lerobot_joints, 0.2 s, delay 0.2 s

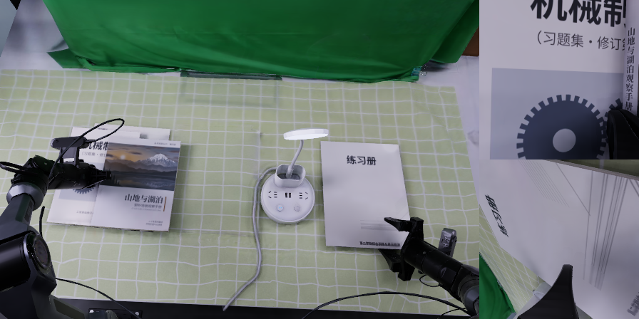R joints -39 90 -25 70 44 -15, 259 -326 40, 54 40 -74, -81 3 -58, 70. L joints 25 104 -58 -30 38 44, 354 392 35, 34 -19 -92, 4 -98 21, 0. Camera 54 17 949, 38 2 -93, 8 -100 1
{"right_j1.pos": -39.3, "right_j2.pos": 89.8, "right_j3.pos": -24.7, "right_j4.pos": 70.4, "right_j5.pos": 44.2, "right_j6.pos": -14.7, "right_grip.pos": 70, "left_j1.pos": 25.4, "left_j2.pos": 104.2, "left_j3.pos": -57.8, "left_j4.pos": -30.4, "left_j5.pos": 38.4, "left_j6.pos": 44.1, "left_grip.pos": 0}

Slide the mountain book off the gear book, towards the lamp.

{"right_j1.pos": -41.8, "right_j2.pos": 89.3, "right_j3.pos": -22.3, "right_j4.pos": 66.4, "right_j5.pos": 43.7, "right_j6.pos": -15.1, "right_grip.pos": 70, "left_j1.pos": 11.3, "left_j2.pos": 99.2, "left_j3.pos": -50.0, "left_j4.pos": -28.9, "left_j5.pos": 31.6, "left_j6.pos": 30.4, "left_grip.pos": 0}
